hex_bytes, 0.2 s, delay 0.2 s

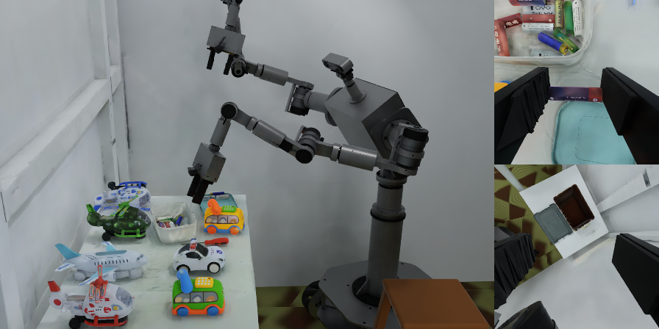R -121 393 2238, -28 95 -13, -86 -19 47, 72. L -168 691 1597, -38 91 -16, -35 2 94, 49. Camera 766, 0 34 94, 100 0 0

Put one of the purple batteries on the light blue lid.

80080080080080080000773D8708CC7C47198AA643
